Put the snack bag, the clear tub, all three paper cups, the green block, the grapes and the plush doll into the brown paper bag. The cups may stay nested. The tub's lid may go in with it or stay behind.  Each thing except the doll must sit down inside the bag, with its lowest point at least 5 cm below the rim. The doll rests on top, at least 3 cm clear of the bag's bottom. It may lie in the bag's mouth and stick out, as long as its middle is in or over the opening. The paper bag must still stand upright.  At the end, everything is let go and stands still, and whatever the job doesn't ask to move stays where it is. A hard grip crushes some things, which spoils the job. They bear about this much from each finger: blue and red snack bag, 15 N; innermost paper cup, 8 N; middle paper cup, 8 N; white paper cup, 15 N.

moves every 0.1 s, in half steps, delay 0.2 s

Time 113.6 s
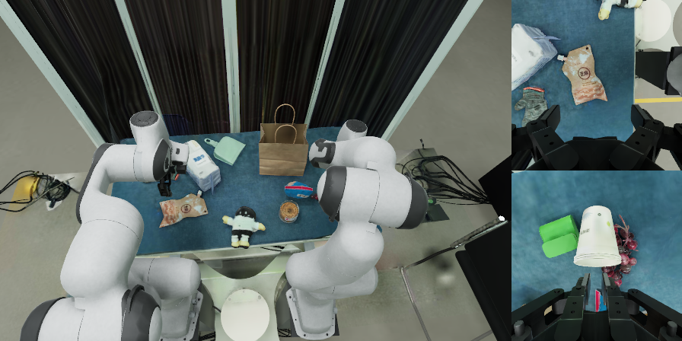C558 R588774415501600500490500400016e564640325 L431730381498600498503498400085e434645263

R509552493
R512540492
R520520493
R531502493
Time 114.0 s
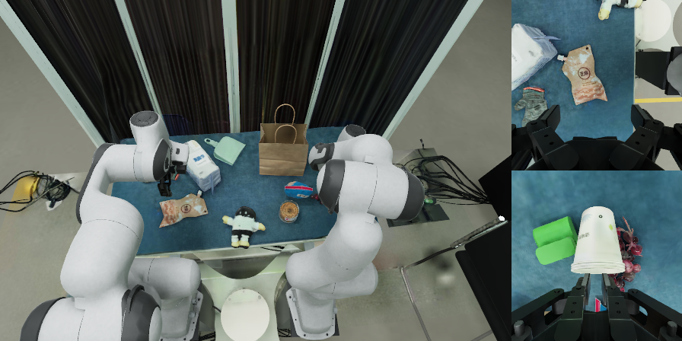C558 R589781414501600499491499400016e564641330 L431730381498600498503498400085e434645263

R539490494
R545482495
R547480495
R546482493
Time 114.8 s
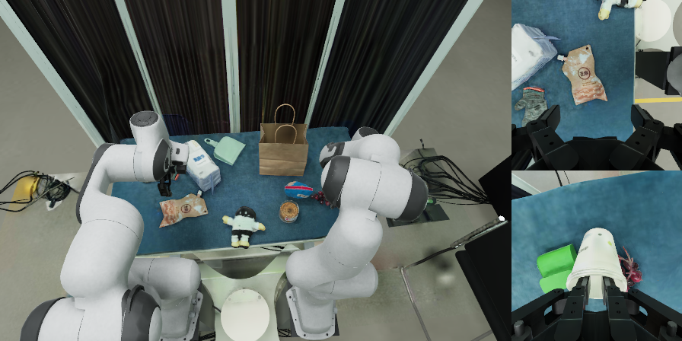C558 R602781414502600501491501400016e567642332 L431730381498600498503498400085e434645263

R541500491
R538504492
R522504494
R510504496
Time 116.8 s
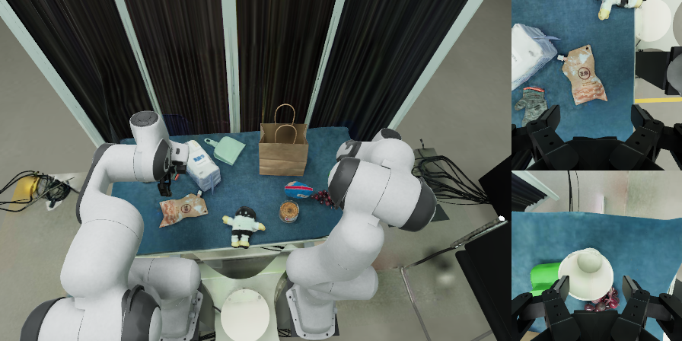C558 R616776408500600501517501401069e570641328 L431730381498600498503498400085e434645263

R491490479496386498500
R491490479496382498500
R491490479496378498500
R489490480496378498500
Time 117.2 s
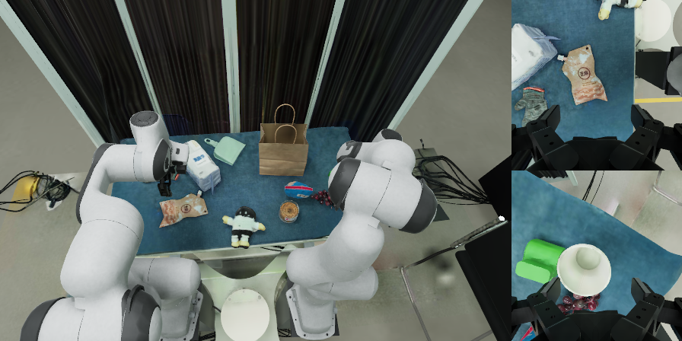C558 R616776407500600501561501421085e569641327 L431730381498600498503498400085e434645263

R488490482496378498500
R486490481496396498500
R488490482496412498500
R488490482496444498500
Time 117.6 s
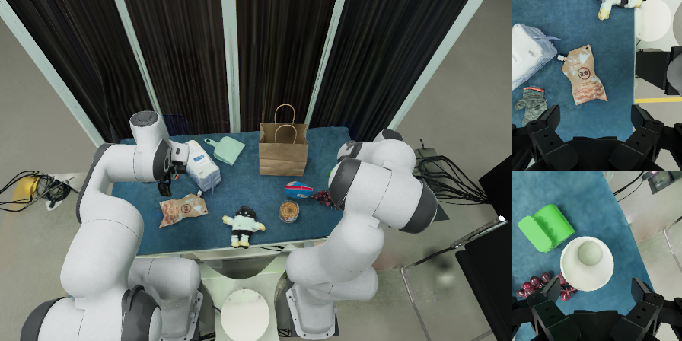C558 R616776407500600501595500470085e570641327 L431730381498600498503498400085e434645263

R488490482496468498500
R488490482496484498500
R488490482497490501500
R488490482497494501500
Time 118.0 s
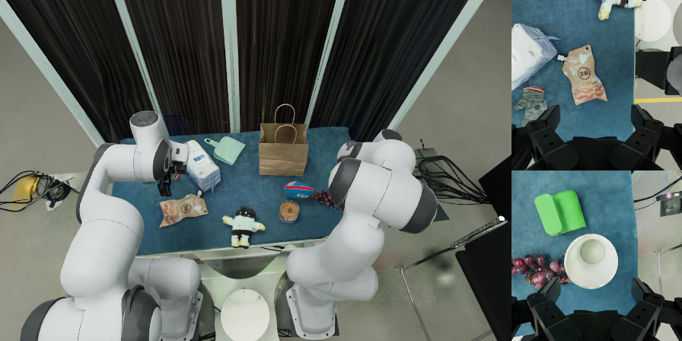C558 R616776407500600501600500497085e570641327 L431730381498600498503498400085e434645263

R488490482
R487490484
R489490489
R494494493
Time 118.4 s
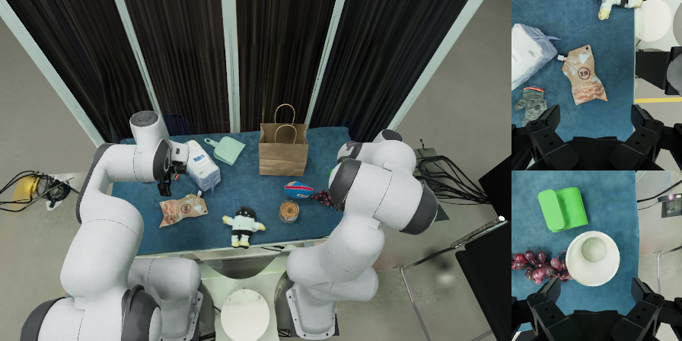C558 R615775406500600501600500500085e569641326 L431730381498600498503498400085e434645263

R499498497
hold
hold
R501504503
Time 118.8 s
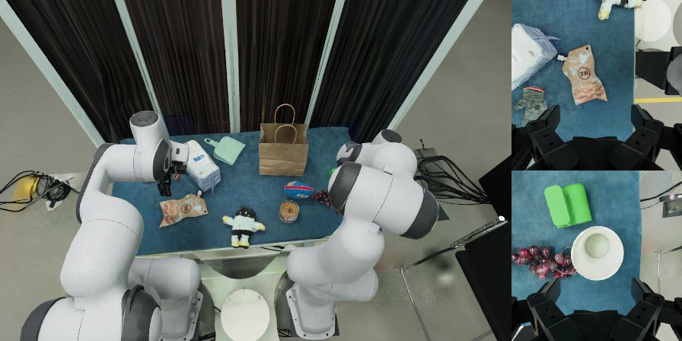C558 R614774405500600500600500502085e569640323 L431730381498600498503498400085e434645263

R501502503
R501502503
R501502503
R501502503
R501502503
R501502503
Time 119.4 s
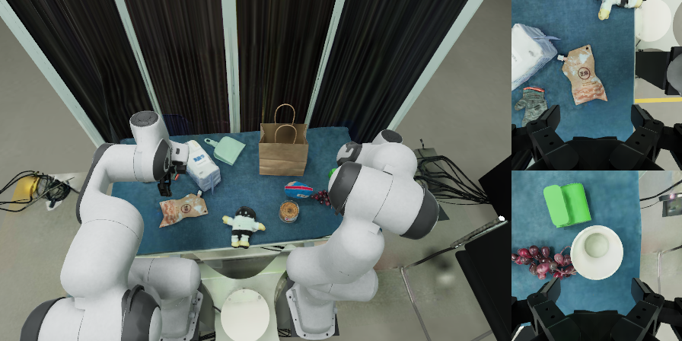C558 R614774405500600500600500501085e569640323 L431730381498600498503498400085e434645263

R501520503
R502536501
R502554501
R503568503
R501572507
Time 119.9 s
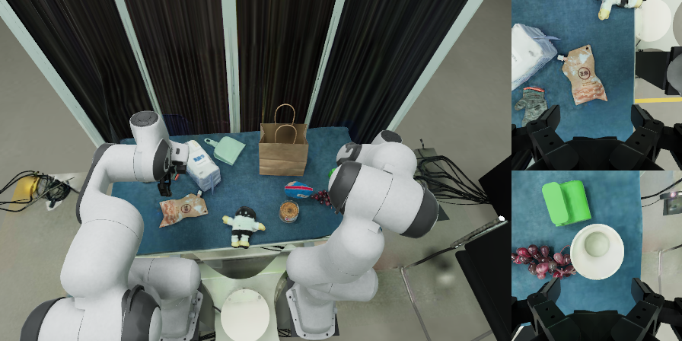C558 R614776404500600499600500501085e569640325 L431730381498600498503498400085e434645263

R503572510
R502562520
R504552528
R506536537
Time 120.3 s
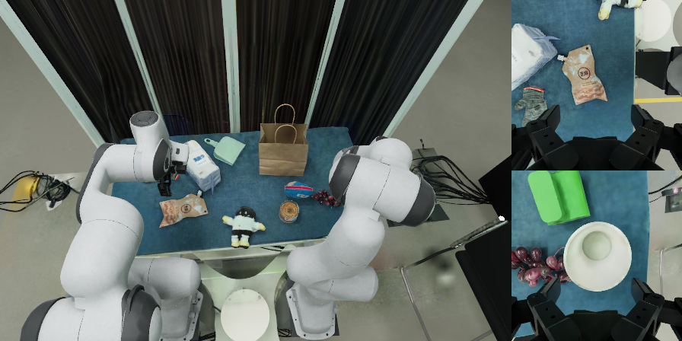C558 R614785404500600498600500500085e571643332 L431730381498600498503498400085e434645263

R510522545
R511512548
R511508548
R509506536
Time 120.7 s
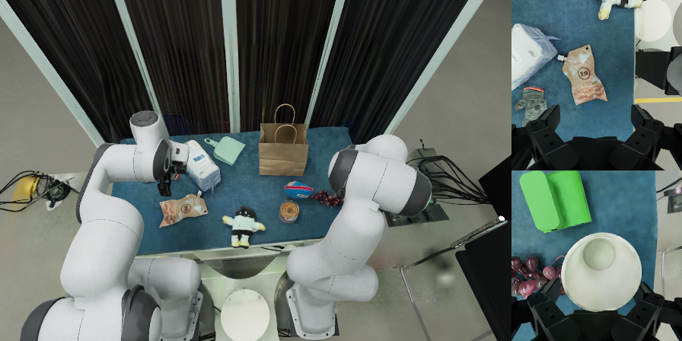C558 R613790407500600498600500500085e572645337 L431730381498600498503498400085e434645263

R507506525
R507506516
R504504512
R504504510502498501488
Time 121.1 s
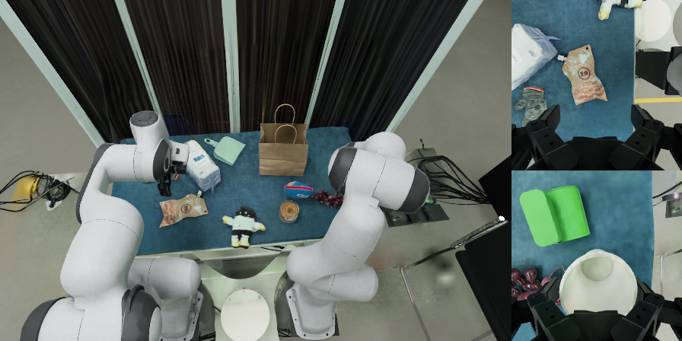C558 R614790411501600499600499500085e573647340 L431730381498600498503498400085e434645263

R504502506502498501488
R503502503500498500491
hold
hold
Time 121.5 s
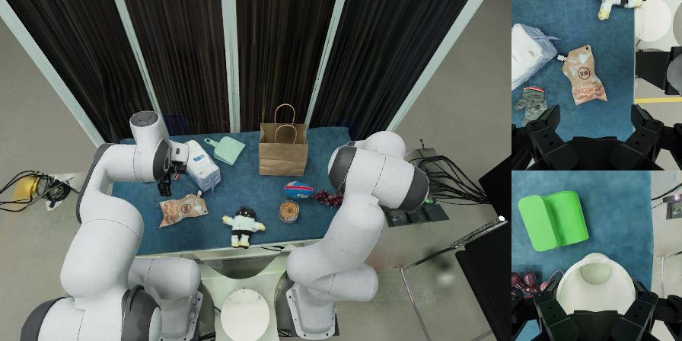C558 R614791412500600500600500500073e573647341 L431730381498600498503498400085e434645263

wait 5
R499484497
R499466497
R498428499
R496392498
R483358506
R469338513
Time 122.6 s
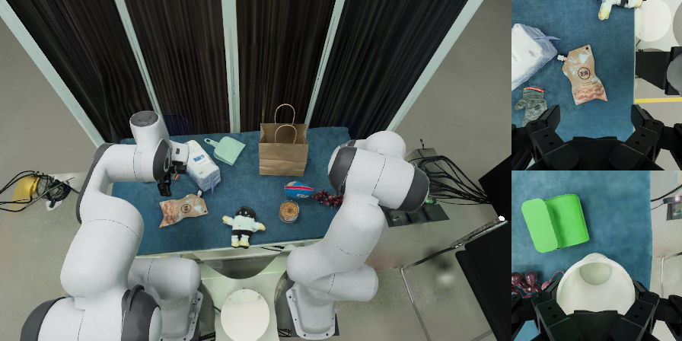C558 R615788413499600500600501501073e572646339 L431730381498600498503498400085e434645263

R442342526
R423352536
R411366544
R407376549
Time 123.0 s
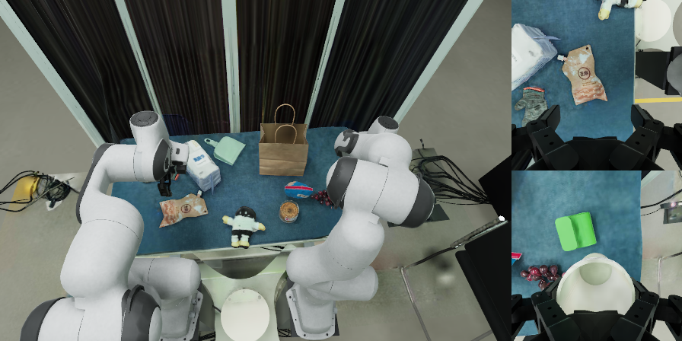C558 R611768417499600500600501502073e569641328 L431730381498600498503498400085e434645263

R408380551500504496500
R412382551498506495500
R417380550498506495500
R419380551498506495500
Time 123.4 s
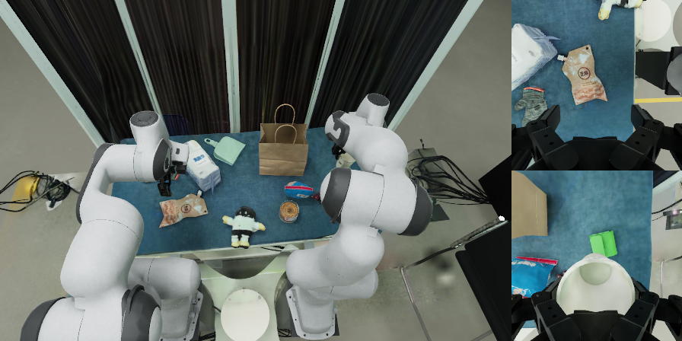C558 R597751426498600501600502503073e564639322 L431730381498600498503498400085e434645263

R419380551498504495500
R418380553498504495500
R427390548498504495500
R434400546498506495500
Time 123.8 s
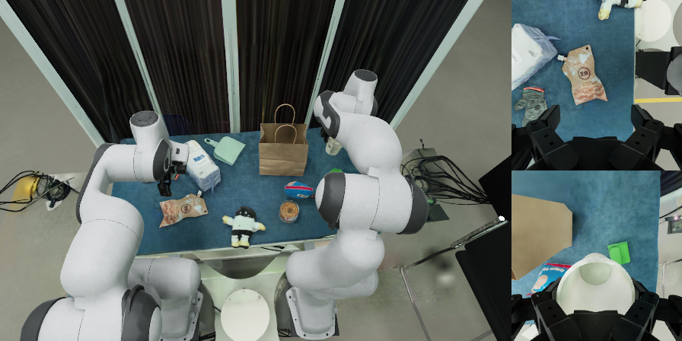C558 R583735435498600501600502503073e562639321 L431730381498600498503498400085e434645263

R453424537498506495500
R468446530496506494500
R486470518496506494500
R496484509496506494500
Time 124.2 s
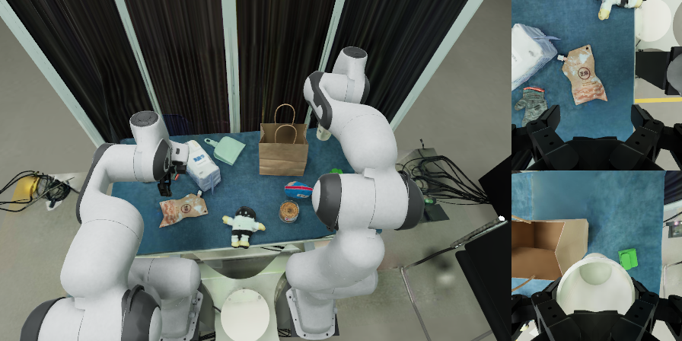C558 R572721441498600502600502503073e560639322 L431730381498600498503498400085e434645263

R503492503496506494500
R503492499498506495500
R503490497498506495500
R502490496498504495500
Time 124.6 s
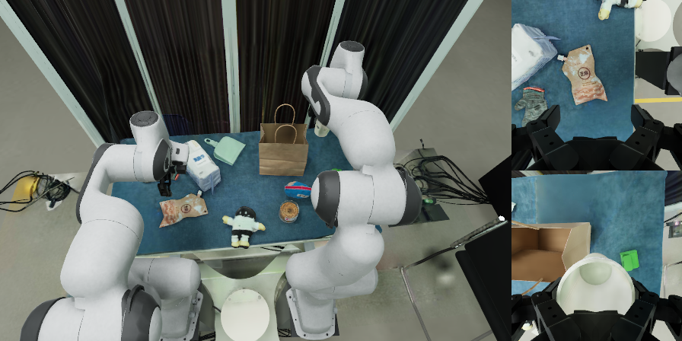C558 R571719443498600501600502503073e560639324 L431730381498600498503498400085e434645263

R499492497
R499496497
hold
hold
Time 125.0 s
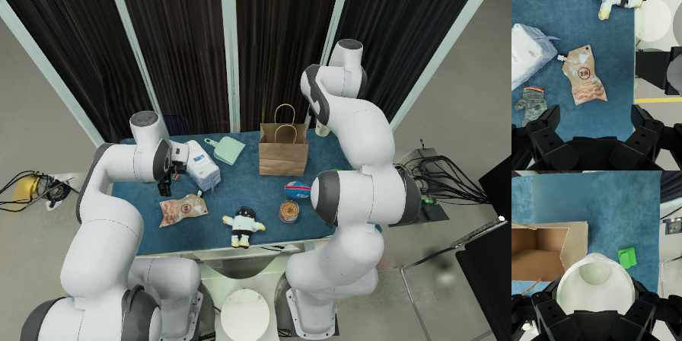C558 R571718443501600500600499501073e560639324 L431730381498600498503498400085e434645263

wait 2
R485502500
R469502502501500503500
R439504506
R415506508500500504500
R419506508
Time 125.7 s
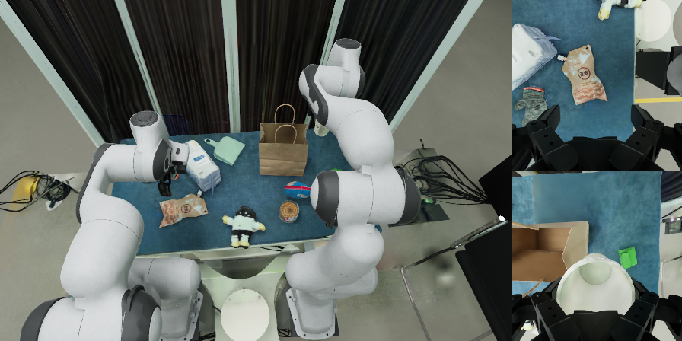C558 R569718443501600500600499500073e560639324 L431730381498600498503498400085e434645263

R414508510501502507500
R413510512501502509500
R408512514503502510500
R404526517502502512500
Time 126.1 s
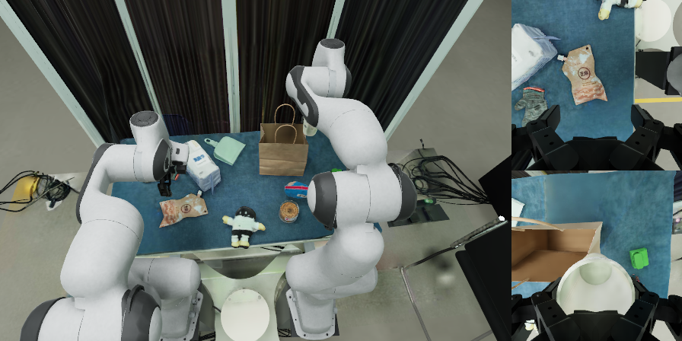C558 R557718444501600499600499501073e558640325 L431730381498600498503498400085e434645263

R406540518503502514500
R416546520503504514500
R432564518502504516500
R445580512502504516500
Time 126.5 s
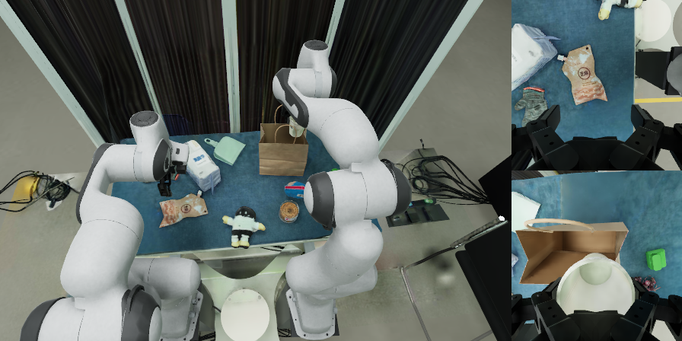C558 R544721445498600499600502501073e556640327 L431730381498600498503498400085e434645263

R453588509502502516500
R464596505502502516500
R471598503501502518500
R475598503503500519500
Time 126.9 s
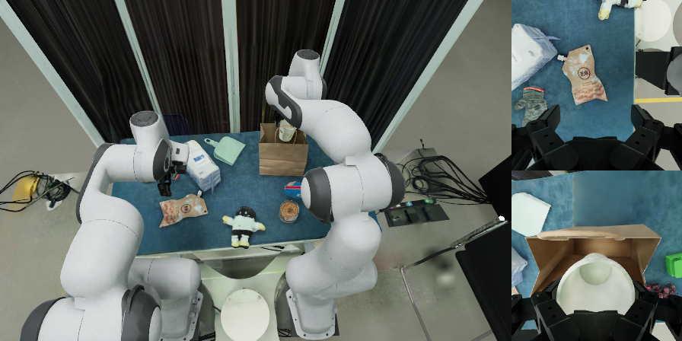C558 R537732446492600498600508500073e555642331 L431730381498600498503498400085e434645263

R480598502503500519500
R482600501504498517500
R484598502504498517500
R484598502504498517500
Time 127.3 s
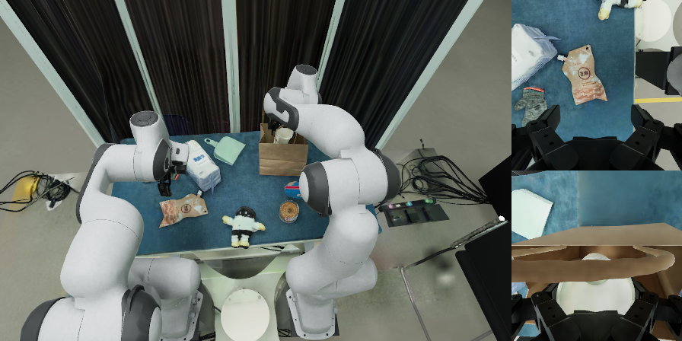C558 R533746446486599497599514498073e555644336 L431730381498600498503498400085e434645263

R483594504505498515500
R485584505506498513500
R490560504506500511500
R491548505505500509500
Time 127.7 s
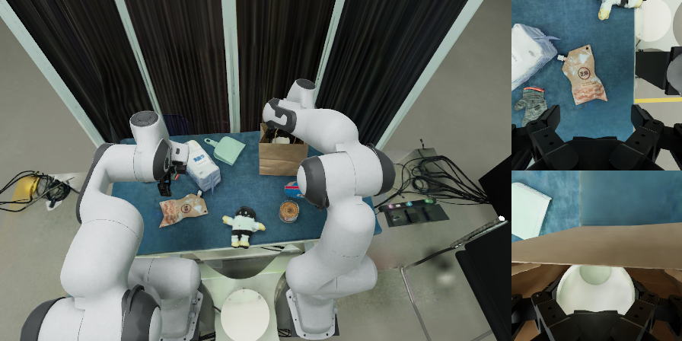C558 R531761446481598496598519499073e555646342 L431730381498600498503498400085e434645263

R494538504505500509500
R494534504506500507500
R496532505506500507500
R496530505506500507500
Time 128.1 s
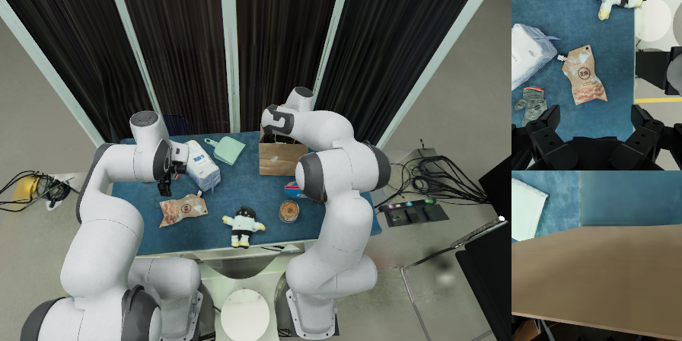C558 R529768446479598496598521499073e554649346 L431730381498600498503498400085e434645263

R498526506506500507500
R498524504506500507500
R498522504506500507500
R498522504506500507500
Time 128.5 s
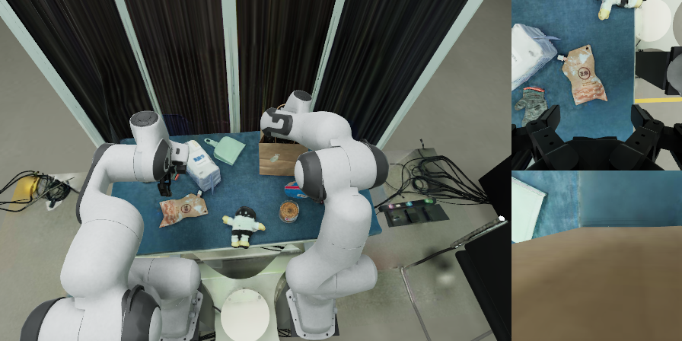C558 R528772446479598496598521499073e554650348 L431730381498600498503498400085e434645263

R498518504505500504500
R501512503505500504500
R503508503505500504500
R503504503507500505512
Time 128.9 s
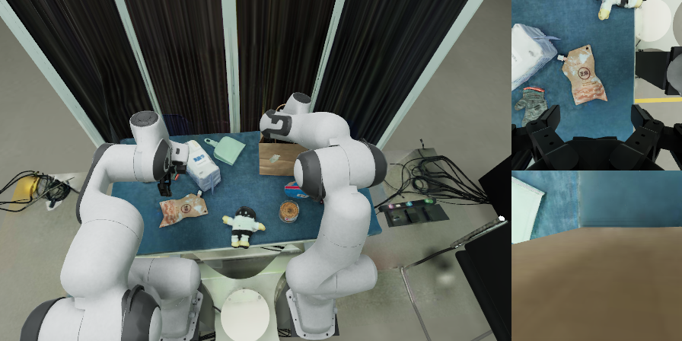C558 R527775446478598496598522499073e554651349 L431730381498600498503498400085e434645263

R502502505507500505512
R503502503507500505509
R504502502
R504502500
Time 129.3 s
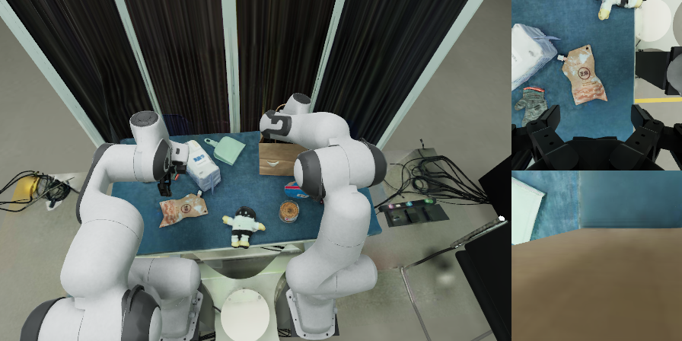C558 R527775447478597497597522499085e554651349 L431730381498600498503498400085e434645263

hold
hold
R499496497
R497496497
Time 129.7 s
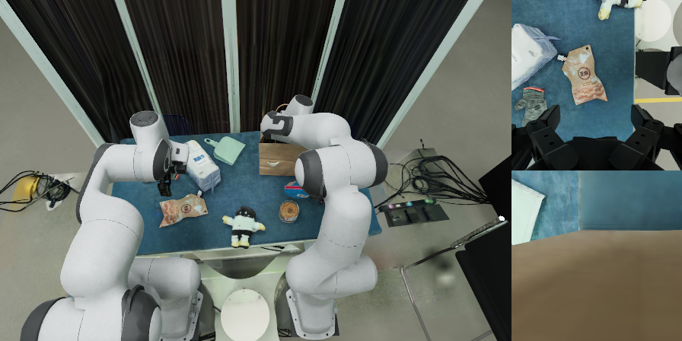C558 R528776447476597499597524499085e555651349 L431730381498600498503498400085e434645263

R499496497
hold
hold
hold
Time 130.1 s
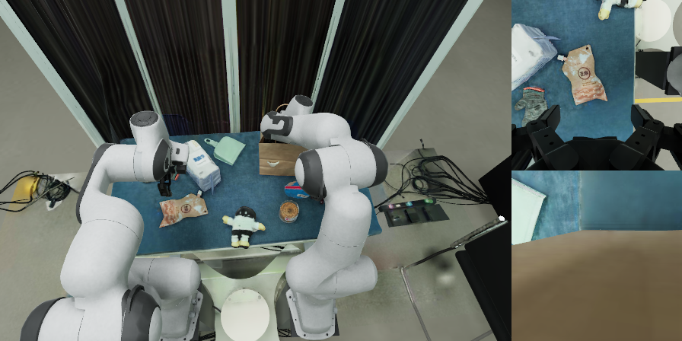C558 R527776447476597499597524499085e555651349 L431730381498600498503498400085e434645263

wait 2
R504484500
R509468499
R517434500499500497500
R522406498
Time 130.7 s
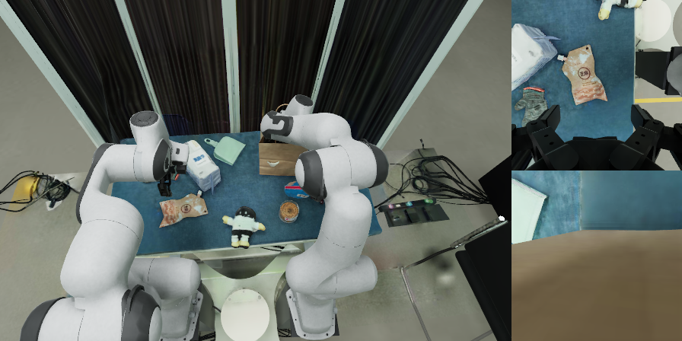C558 R527775447476597500597524500085e555650348 L431730381498600498503498400085e434645263

R526376495496500488500
R528358496498500480500
R527348498498502473500
R525346497497504471500
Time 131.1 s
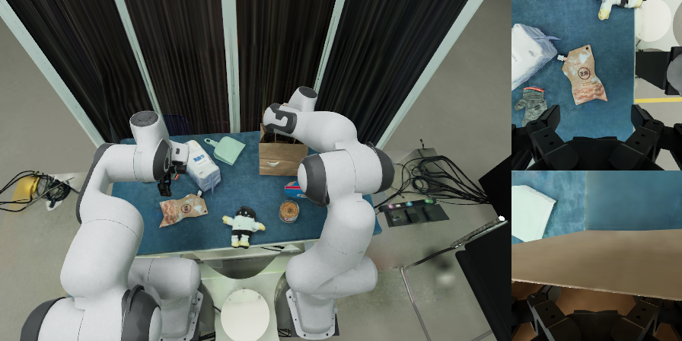C558 R529762447477597500597523500085e555647342 L431730381498600498503498400085e434645263

R536354497498504469500
R546362499498504469500
R572388499498504473500
R593412499498504478500
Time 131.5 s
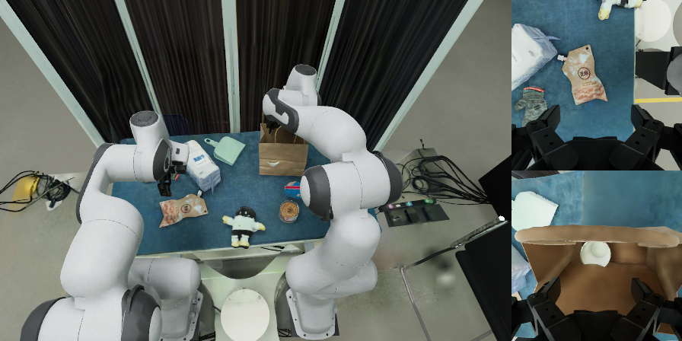C558 R533739446489599501599511501085e555642332 L431730381498600498503498400085e434645263

R606446500496506483460
R610470499496504488460
R611490498495502491463
R611502498496500494473
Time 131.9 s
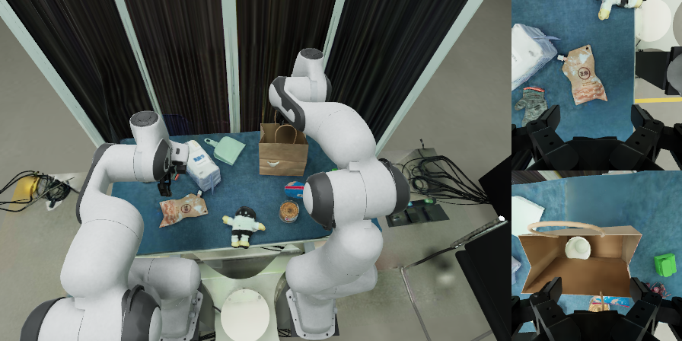C558 R544726445497600502600503500077e556640326 L431730381498600498503498400085e434645263

R590504496496498494483
R585514492496496494493
R585524487496494494500
R591532483496494494500
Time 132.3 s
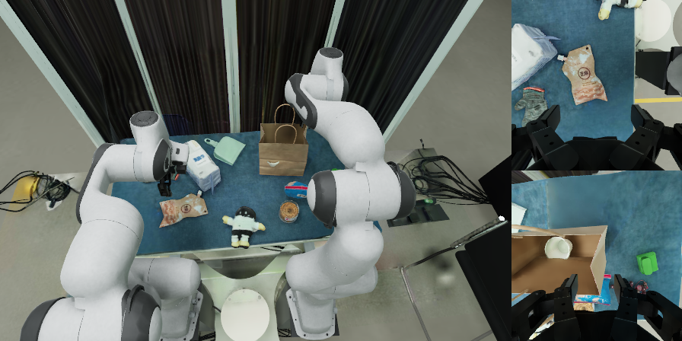C558 R558725445498600502600502499045e558640326 L431730381498600498503498400085e434645263

R594546482498494495500
R589558482500492494500
R583566482500490494500
R571576479500488494500
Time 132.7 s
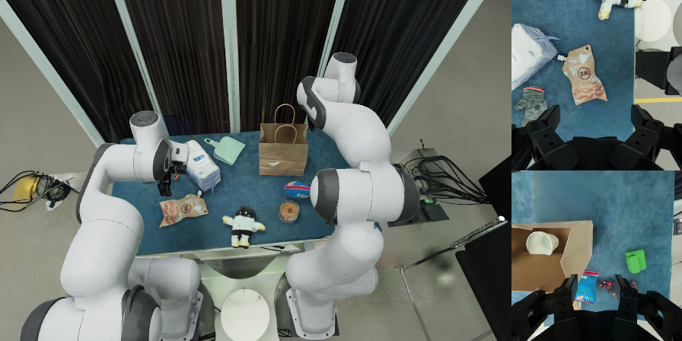C558 R570730442498600500600502501045e560640326 L431730381498600498503498400085e434645263

R565582479500488496500
R560588479498486495500
R544566488498490495500
R542568491500490496500
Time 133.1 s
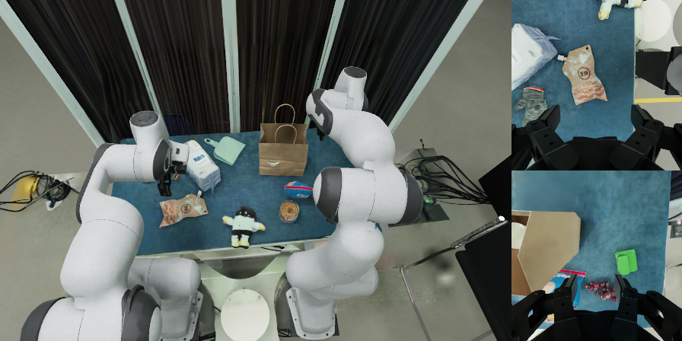C558 R579740439498600501600502506045e562640326 L431730381498600498503498400085e434645263

R542570491500488496500
R548582487500488496500
R541566491500490496500
R543570489500490496500
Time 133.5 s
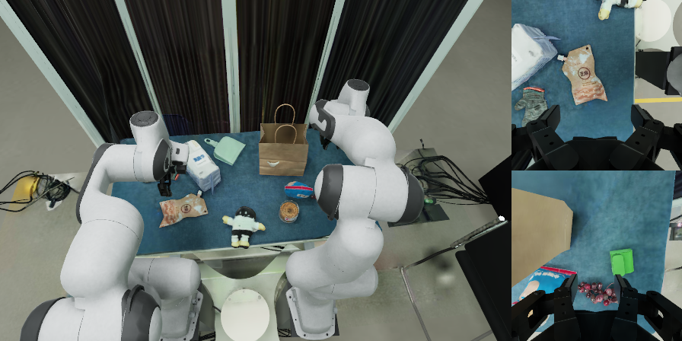C558 R584750436498600501599502511045e563640327 L431730381498600498503498400085e434645263

R545572490500488496500
R545576490499488497500
R540566492499490497500
R536560495499492497500
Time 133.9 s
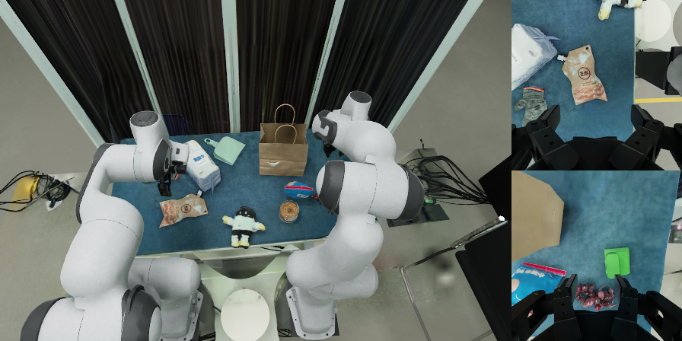C558 R589759433499600501599501516045e564641330 L431730381498600498503498400085e434645263

R531552498499494497500
R528548501499494497500
R526542500499494497500
R525538502
